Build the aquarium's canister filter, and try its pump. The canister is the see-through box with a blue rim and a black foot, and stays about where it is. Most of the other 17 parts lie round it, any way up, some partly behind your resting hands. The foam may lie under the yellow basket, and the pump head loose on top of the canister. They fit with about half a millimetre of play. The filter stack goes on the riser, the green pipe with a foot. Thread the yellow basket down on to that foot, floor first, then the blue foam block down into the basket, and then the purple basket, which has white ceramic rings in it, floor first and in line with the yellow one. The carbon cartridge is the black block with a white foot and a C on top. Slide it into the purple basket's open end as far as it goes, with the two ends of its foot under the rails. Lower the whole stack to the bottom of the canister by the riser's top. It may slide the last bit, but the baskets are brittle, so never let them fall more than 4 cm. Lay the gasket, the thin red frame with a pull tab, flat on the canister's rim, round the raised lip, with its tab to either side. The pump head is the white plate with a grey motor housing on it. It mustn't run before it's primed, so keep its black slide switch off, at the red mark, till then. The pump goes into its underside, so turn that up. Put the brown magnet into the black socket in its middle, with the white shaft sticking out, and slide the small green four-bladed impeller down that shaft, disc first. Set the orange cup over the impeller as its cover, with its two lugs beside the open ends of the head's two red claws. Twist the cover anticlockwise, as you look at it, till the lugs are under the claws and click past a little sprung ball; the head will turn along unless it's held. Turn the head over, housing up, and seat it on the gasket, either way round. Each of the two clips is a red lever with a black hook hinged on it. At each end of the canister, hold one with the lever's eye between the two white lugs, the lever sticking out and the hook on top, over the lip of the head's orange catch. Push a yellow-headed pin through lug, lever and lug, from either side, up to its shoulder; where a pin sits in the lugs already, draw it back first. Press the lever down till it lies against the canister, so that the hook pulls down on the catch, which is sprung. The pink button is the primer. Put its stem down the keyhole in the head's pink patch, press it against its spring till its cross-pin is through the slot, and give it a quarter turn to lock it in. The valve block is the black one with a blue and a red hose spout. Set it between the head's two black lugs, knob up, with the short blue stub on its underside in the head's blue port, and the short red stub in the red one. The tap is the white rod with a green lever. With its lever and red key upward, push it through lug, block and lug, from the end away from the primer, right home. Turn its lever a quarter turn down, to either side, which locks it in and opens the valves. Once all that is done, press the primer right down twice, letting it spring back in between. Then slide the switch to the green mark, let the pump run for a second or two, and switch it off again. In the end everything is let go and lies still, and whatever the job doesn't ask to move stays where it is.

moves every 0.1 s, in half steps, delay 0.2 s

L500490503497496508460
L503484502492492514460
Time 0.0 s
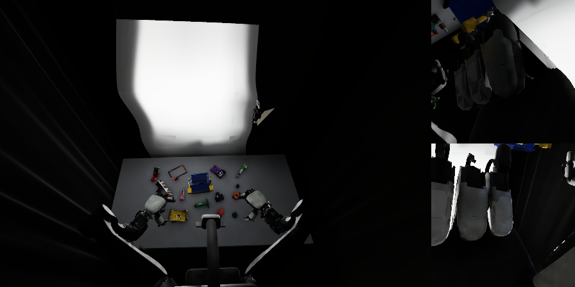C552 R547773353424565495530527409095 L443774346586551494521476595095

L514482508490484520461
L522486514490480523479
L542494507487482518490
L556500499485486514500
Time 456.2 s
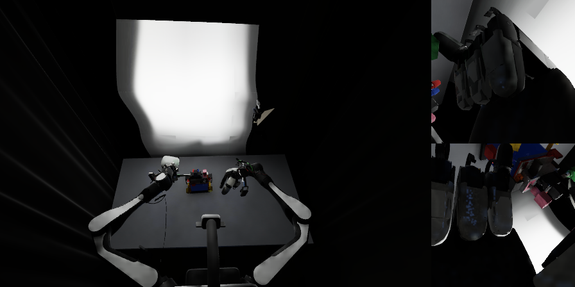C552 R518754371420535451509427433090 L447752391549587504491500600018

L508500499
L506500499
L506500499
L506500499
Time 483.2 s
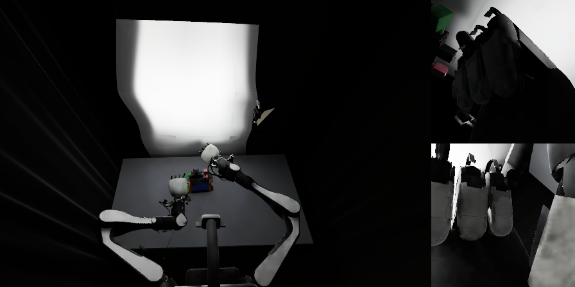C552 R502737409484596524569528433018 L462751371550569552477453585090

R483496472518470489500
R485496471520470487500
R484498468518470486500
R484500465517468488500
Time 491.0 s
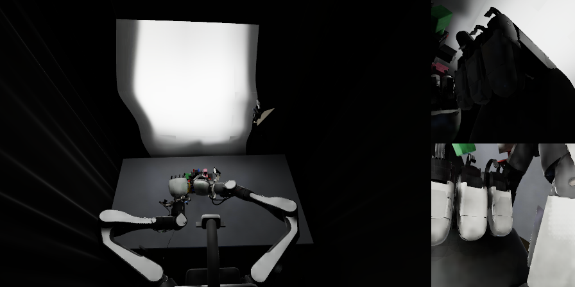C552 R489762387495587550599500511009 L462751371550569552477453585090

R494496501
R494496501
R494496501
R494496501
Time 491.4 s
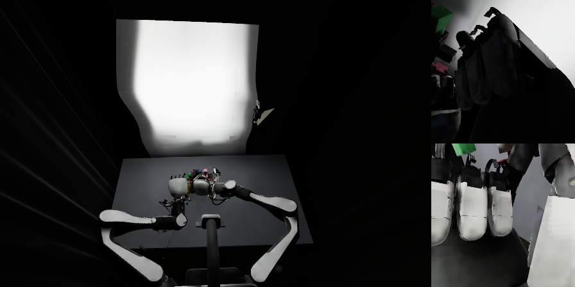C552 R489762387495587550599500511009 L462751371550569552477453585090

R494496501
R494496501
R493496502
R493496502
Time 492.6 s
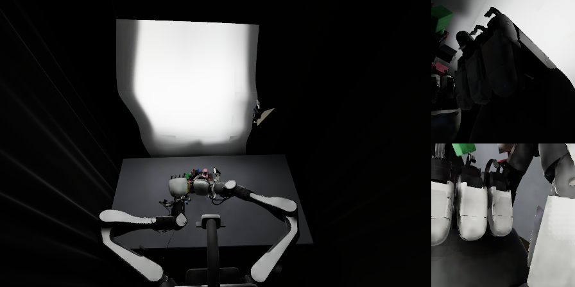C552 R489762387494587550599500511009 L462751371550569552477453585090

R511502498
R514502498
R517500500
R522500501
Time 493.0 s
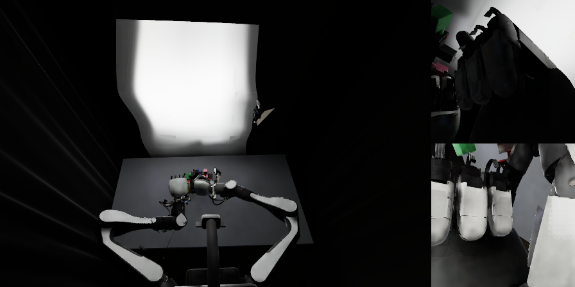C552 R490762387494586550599501511009 L462751371550569552477453585090

R517500500
R512500501
R507500500
R504500501
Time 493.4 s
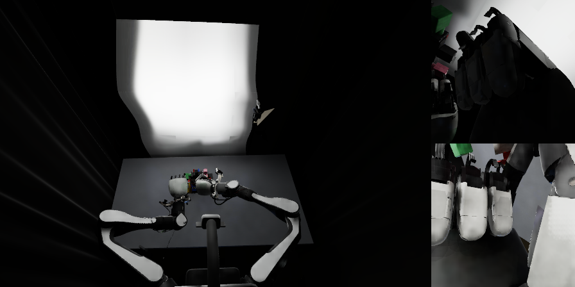C552 R492762387494586550599501511009 L462751371550569552477453585090

hold
hold
hold
hold
R504500501
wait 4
R500500500500500500520
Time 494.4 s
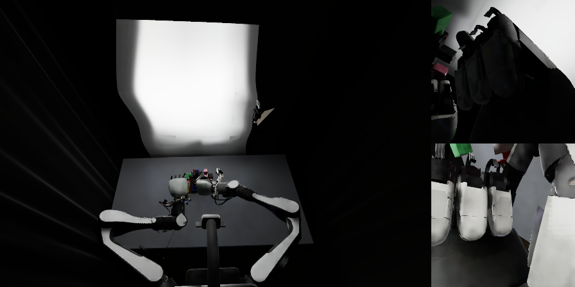C552 R493762387494587550599501511009 L462751371550569552477453585090

R500500500500500500520
R500500500500500500514
R496496502504498501510
R495494504504498501507
R494494501502500501506
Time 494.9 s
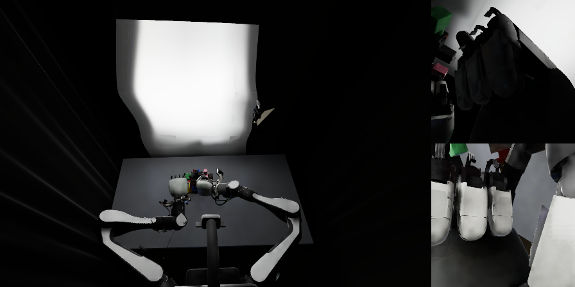C552 R494763386494587549599500511017 L462751371550569552477453585090

R493494500502500501505
R494494501502500501505
R496496502
R496496502
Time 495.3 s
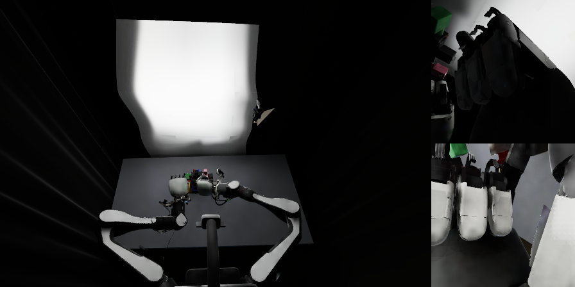C552 R494763387495587549599500510019 L462751371550569552477453585090

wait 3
R498480496
R499464492
R508452476502498501540
R519450465502496501540
R529470462502496501540
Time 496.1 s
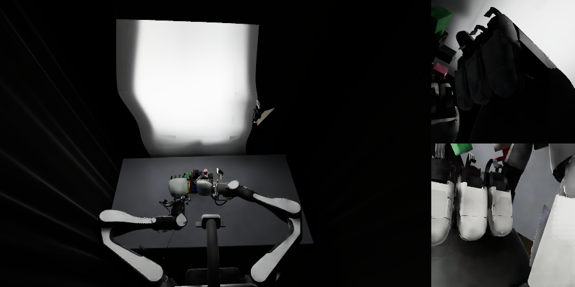C552 R494760385495587549600500510024 L462751371550569552477453585090

R530486467502498501540
R529500472499500502540
R524506475497500500532
R521512479496500499521
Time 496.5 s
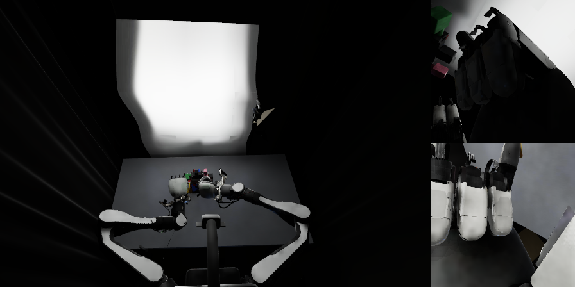C552 R497754380493586550599501512066 L462751371550569552477453585090

R517510480497498498513
R515510481498498499508
R513508482498498499506
R515510481496500499505
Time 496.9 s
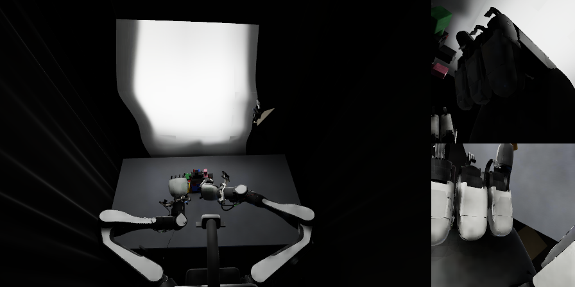C552 R500754377493586550599502512088 L462751371550569552477453585090

R512508484
R508508489
R505508494
R504506495
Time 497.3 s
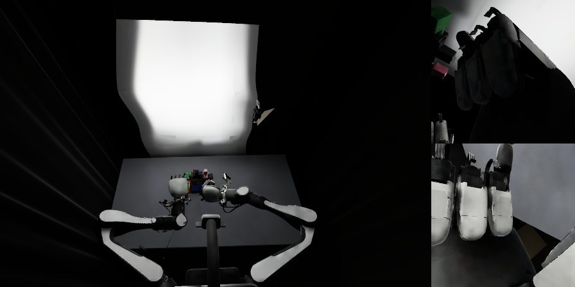C552 R502755375493587549599502512089 L462751371550569552477453585090

R502506494
R501506496
R501506496
hold
hold
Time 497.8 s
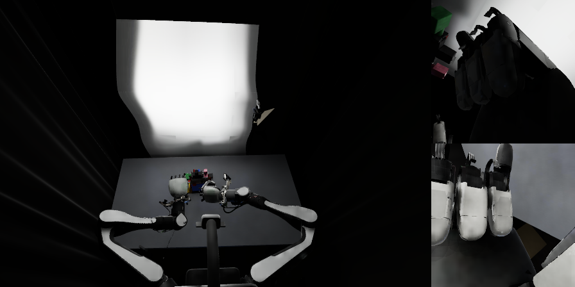C552 R502755374493587549599502512089 L462751371550569552477453585090

hold
hold
hold
hold
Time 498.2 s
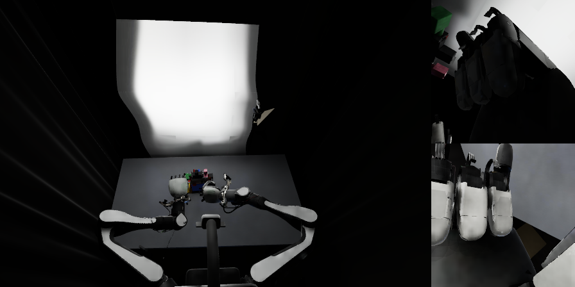C552 R503756374493587548599501512089 L462751371550569552477453585090

hold
hold
hold
hold
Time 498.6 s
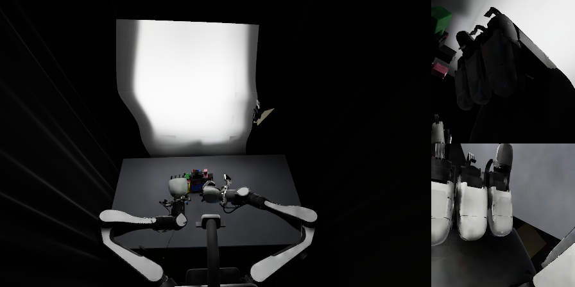C552 R503756374493587548599501512089 L462751371550569552477453585090

hold
hold
hold
hold
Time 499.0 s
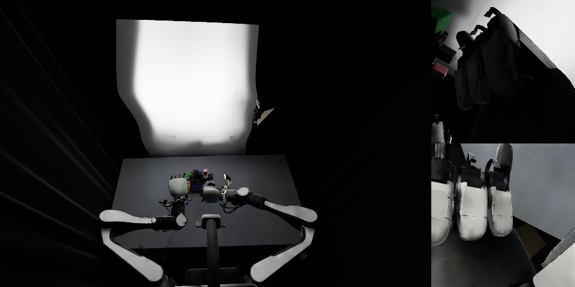C552 R502756374493587548599501512089 L462751371550569552477453585090

done
